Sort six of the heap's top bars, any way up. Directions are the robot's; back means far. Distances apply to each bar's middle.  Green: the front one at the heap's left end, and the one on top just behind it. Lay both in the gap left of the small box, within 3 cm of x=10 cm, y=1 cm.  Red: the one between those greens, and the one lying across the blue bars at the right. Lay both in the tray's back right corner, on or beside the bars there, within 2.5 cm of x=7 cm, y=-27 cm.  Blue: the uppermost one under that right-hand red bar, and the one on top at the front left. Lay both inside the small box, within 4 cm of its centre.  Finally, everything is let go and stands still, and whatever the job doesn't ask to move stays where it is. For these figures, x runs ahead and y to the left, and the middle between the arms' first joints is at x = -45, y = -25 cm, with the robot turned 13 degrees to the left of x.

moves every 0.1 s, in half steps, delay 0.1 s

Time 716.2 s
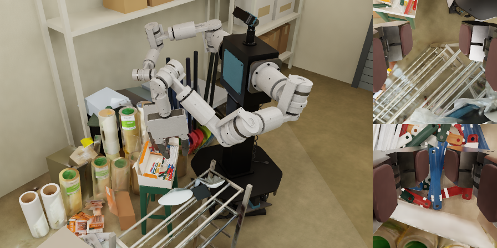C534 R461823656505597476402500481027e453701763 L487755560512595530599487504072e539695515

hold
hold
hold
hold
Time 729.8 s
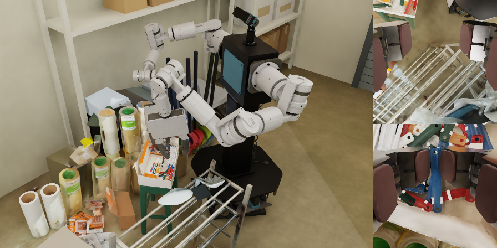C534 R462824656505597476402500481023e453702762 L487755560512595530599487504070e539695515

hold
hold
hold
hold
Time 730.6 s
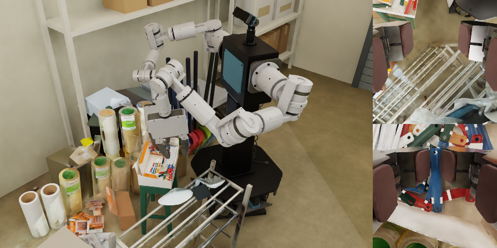C534 R462824656505597476402500481023e453702762 L487755560512595530599487504071e539695515

hold
hold
hold
hold
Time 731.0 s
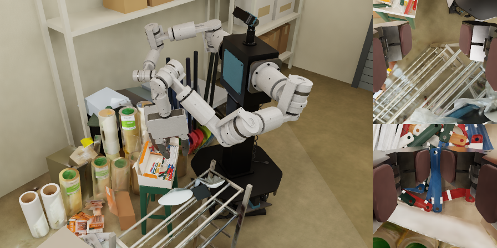C534 R462824656505597476402500481023e453702762 L487755560512595530599487504072e539695515

hold
hold
hold
hold
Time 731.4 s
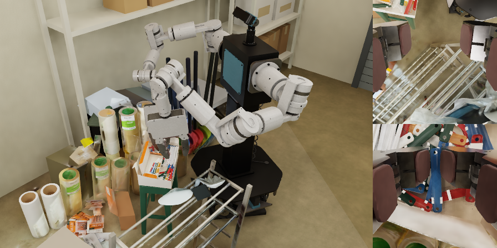C534 R462824656505597476402500481023e453702762 L487755560512595530599487504073e539695515

hold
hold
hold
hold
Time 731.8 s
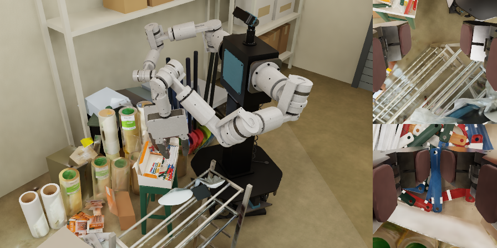C534 R462824656505597476402500481023e453702762 L487755560512595530599487504071e539695515

hold
hold
hold
hold
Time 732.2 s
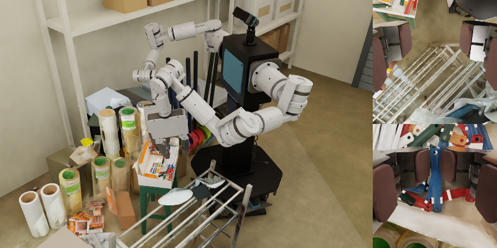C534 R462824656505597476402500481023e453702762 L487755560512595530599487504070e539695515

hold
hold
hold
hold
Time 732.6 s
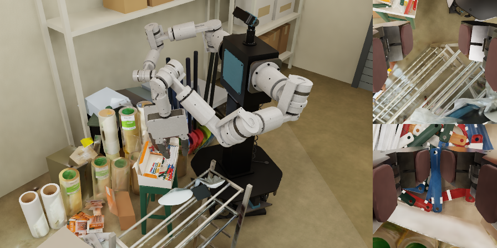C534 R462824656505597476402500481023e453702762 L487755560512595530599487504069e539695515

R500500500499500503500
R500500500499500507500
hold
L500500500500500500505
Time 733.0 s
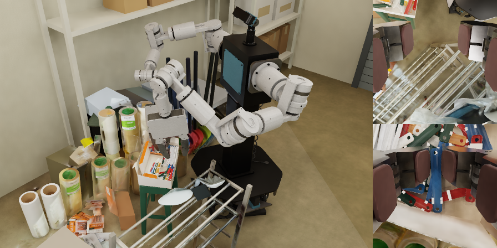C534 R462825656502597475402498481024e453701762 L487755560512595530599487504070e539695515

hold
hold
hold
hold
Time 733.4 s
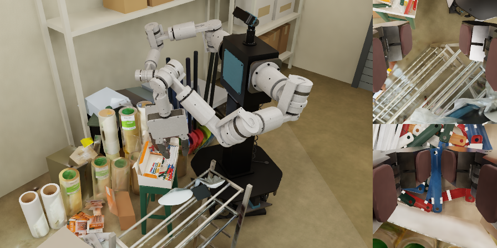C534 R462825656502597475402497481023e453701762 L487755560512595530599487504072e539695515

hold
hold
L500500500500500500505
hold
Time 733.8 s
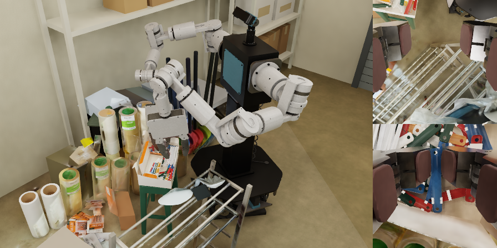C534 R462825656502597475402497481023e453701762 L487755560512595530599487504073e539695515

hold
hold
hold
hold
